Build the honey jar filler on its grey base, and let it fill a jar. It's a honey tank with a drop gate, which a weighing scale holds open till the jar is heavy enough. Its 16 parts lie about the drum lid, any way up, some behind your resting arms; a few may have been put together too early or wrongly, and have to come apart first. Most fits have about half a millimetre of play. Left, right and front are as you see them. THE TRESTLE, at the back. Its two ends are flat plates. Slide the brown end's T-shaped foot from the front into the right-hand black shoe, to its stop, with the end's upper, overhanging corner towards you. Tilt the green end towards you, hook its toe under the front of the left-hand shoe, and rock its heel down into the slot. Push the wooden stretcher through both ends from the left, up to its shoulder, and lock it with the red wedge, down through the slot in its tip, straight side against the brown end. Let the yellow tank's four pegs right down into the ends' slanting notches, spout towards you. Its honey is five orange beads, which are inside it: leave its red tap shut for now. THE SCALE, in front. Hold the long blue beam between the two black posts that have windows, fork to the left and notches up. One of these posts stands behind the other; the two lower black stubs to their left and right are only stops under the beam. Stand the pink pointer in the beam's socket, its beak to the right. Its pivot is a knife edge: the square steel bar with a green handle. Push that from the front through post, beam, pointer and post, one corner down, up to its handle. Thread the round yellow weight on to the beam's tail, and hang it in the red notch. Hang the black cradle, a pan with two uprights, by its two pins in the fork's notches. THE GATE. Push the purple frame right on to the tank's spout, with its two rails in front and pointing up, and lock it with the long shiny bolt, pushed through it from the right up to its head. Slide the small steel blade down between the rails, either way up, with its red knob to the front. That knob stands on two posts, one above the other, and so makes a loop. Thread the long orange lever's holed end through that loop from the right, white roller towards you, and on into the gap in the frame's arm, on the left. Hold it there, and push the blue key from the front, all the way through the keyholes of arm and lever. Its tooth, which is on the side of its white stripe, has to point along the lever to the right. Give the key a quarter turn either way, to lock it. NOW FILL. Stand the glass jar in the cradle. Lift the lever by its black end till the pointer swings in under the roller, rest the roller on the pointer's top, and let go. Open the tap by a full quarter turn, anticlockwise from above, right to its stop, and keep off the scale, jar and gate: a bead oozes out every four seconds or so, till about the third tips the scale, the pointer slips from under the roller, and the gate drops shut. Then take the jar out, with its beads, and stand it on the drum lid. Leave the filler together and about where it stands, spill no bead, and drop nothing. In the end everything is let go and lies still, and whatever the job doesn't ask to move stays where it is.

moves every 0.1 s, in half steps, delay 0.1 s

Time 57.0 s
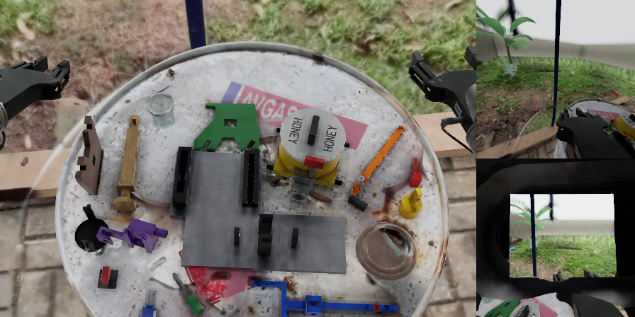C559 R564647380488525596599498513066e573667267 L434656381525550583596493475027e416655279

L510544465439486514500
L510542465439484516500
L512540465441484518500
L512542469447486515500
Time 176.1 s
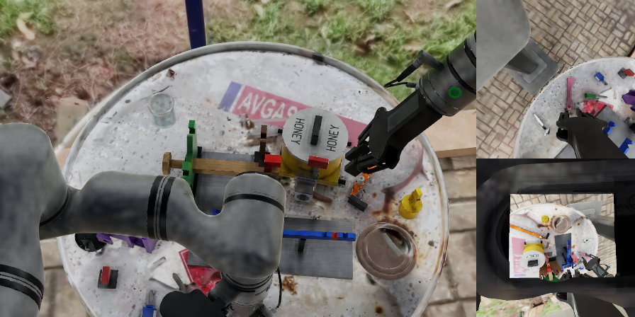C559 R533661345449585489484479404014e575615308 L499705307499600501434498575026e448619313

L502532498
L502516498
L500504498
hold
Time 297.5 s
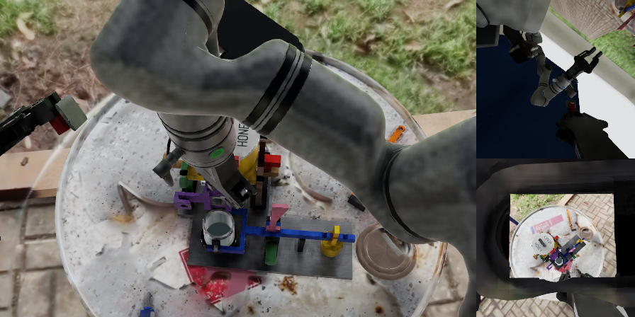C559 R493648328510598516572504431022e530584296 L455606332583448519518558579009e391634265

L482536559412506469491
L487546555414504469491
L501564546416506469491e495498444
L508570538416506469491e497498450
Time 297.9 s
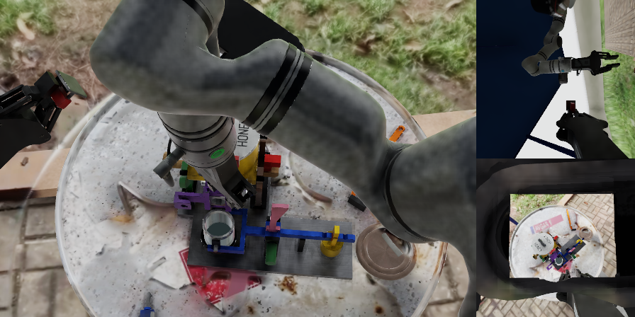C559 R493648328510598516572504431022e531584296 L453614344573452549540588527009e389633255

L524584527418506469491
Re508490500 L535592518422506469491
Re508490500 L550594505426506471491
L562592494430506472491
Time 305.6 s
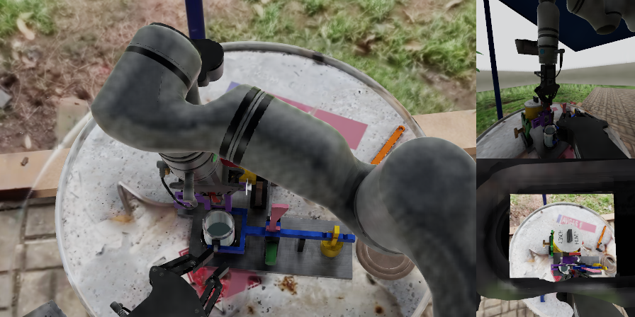C559 R489669338510597521599491494009e527593298 L491666315569508572571505430019e398637223

R500506498
R498504500
R496504500
R496504500
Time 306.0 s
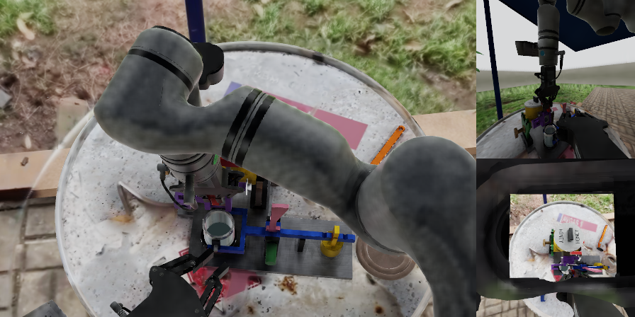C559 R489670338510597520599491494009e528594298 L491666315569508572571505430019e398637223

R496502498
R498502498500500504491
R500502500501500510491
R504506500501500514491
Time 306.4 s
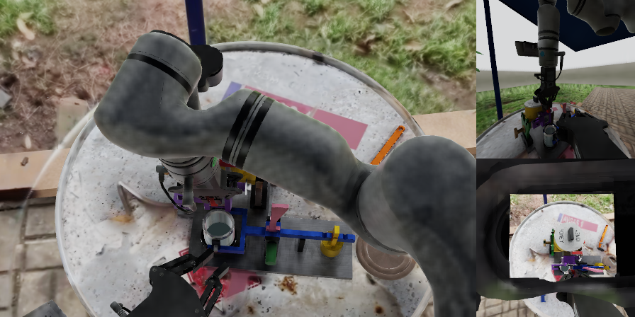C559 R489670337508597521600493494009e530594300 L491666315569508572571505430019e398637223

R504506500501500514491
R502504502500500508491
hold
hold
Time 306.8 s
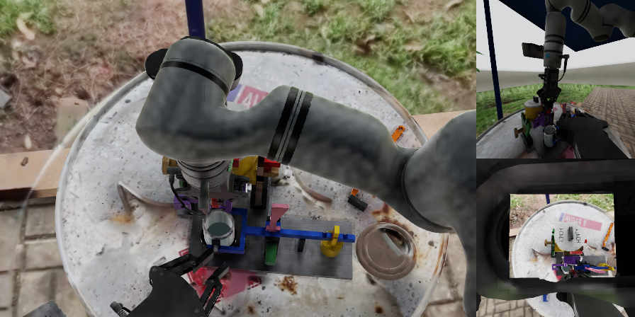C559 R489671337502598522600499494009e537595303 L491666315569508572571505430019e398637223

hold
R500508500
R500516500498502502491
R500524500498502504491
R500528500
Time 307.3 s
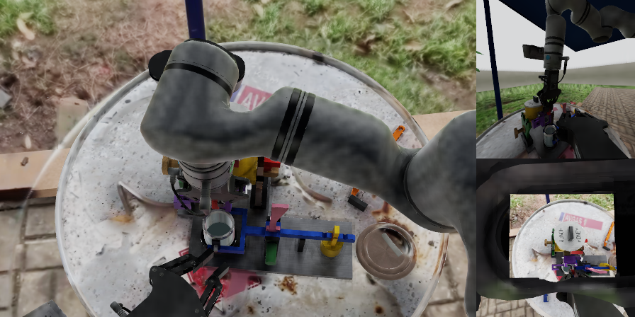C559 R489674338501598521600501493009e538596304 L491666315569508572571505430019e398637223

R500518500
R500516498500500502491
R500518500
R500518500500500504491
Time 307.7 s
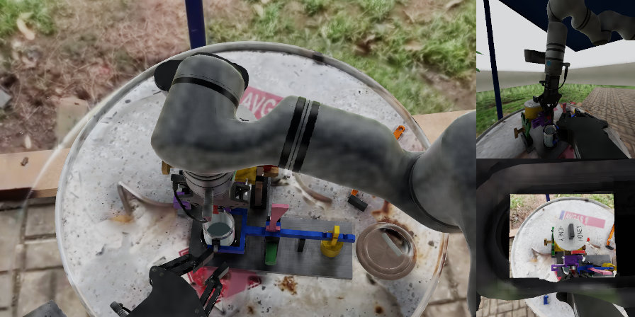C559 R489677337499598521600502493009e540598305 L491666315569508572571505430019e398637223

R500514500
R502516500
R500518500
R500516500500500502491
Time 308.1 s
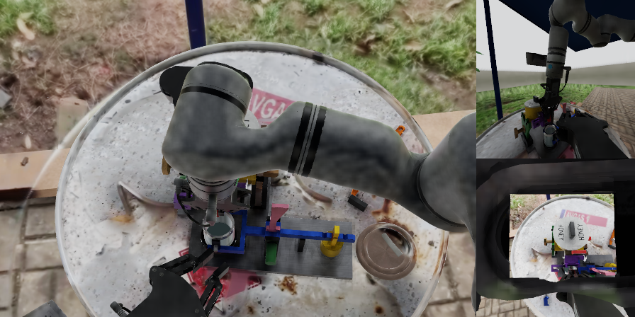C559 R489680338498598522600504493009e542599306 L491666315569508572571505430019e398637223

R500510500
hold
hold
hold
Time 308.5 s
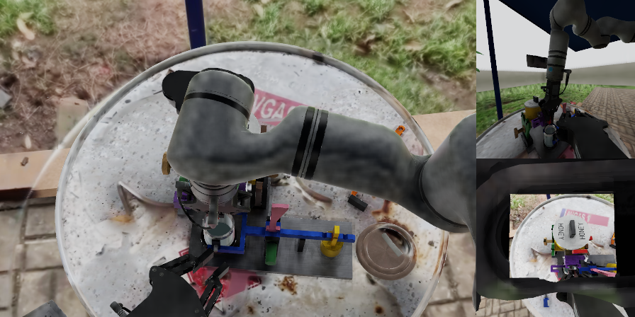C559 R489681337497598522600505493009e543600306 L491666315569508572571505430019e398637223

R500502500500500500514
R500500500500500500511
R502500500500500500508
hold
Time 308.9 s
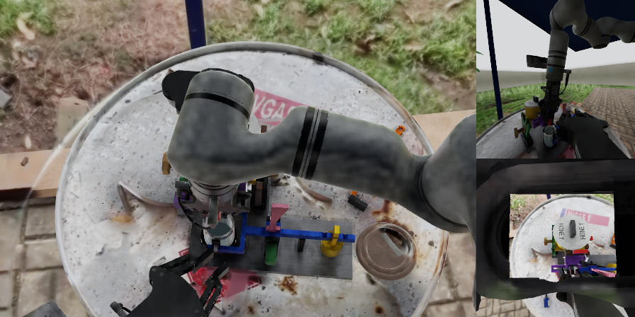C559 R489681338497598522600505493019e543600306 L491666315569508572571505430019e398637223

hold
hold
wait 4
R501472492498498500500 L496504498515514511517
R505446486496496502500 L494506496529526520517
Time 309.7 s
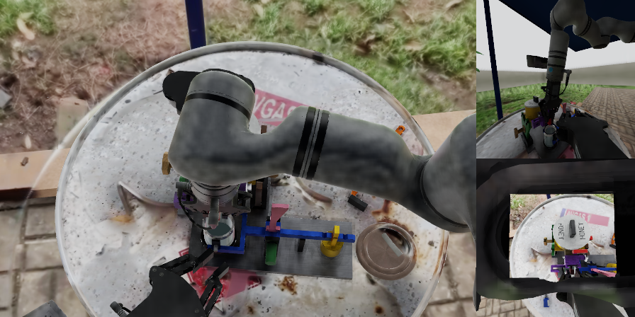C559 R490679337497598521600504493019e545599307 L491666315571507570569509428024e395635227

R523434489487482511500 L492508495544540531511
R546436491479468517500 L492506493552548535500
R576450501476462530500 L490508493562552536500
R588462503474454540500 L489508491566554536500
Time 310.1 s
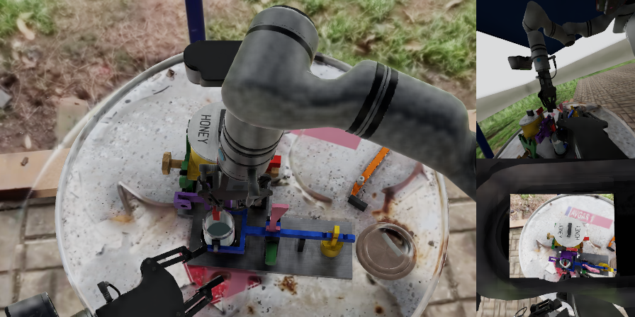C559 R497667334481598505597518517019e560598307 L488669314588505547538550422034e388630245

R605470510483460547500 L489508491570556534500
R603472508491464553500 L489506491572556530500e509504580
R609482507507470554500 L489508491572556526500e519514575
R609488505519478555500e630580432 L489512487569556522500
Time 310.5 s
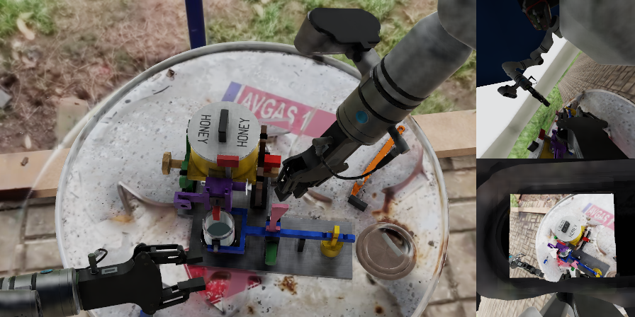C559 R517661335448585490573551545019e588608302 L485671313599511513496588454034e389628264

R613502505533484550500e623590408 L489510489571558518500
R615518505541492546500 L489508491571558516500
R611536505548502533500 L489508491571558514500
R607552505554508523500 L488510493571560512500
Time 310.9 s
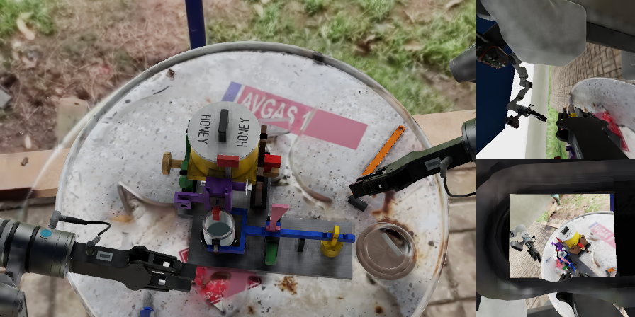C559 R540662337424564508550551570019e609625282 L482674311595525482477597512034e395628280

R598572504553510511500 L488512493569562510500e547492571
R590588504548516503500 L486512493567562508500e544488561
R574604501542516497500 L485514491564564506500
R562614500536514492500 L484512493564566506500
